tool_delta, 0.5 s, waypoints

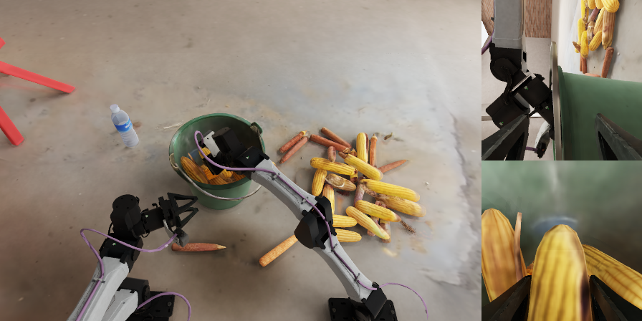R -106 825 569, -55 67 50, 67 0 74, 47. L -135 748 349, 89 14 44, -10 99 -12, 54. Camera 1004, 0 83 56, 100 0 0

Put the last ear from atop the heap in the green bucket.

R481496518504496503491 L500500500500500500499
